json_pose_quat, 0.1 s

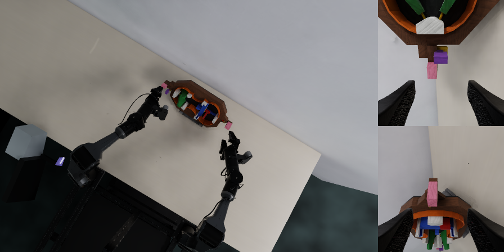R 525 -224 133, 70 45 -56, -64 5 -77, 70. L 543 184 135, 77 6 -64, -64 4 -77, 70. Camera 399 -84 1314, 7 5 -100, 50 -86 -1
{"right": {"position": [0.525, -0.224, 0.133], "rotation": [0.451, -0.676, 0.566, -0.139], "gripper": 0.070}, "left": {"position": [0.543, 0.184, 0.135], "rotation": [0.323, -0.637, 0.644, -0.275], "gripper": 0.070}}

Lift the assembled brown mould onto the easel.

{"right": {"position": [0.521, -0.230, 0.144], "rotation": [0.456, -0.678, 0.559, -0.143]}, "left": {"position": [0.539, 0.183, 0.151], "rotation": [0.332, -0.635, 0.640, -0.279]}}
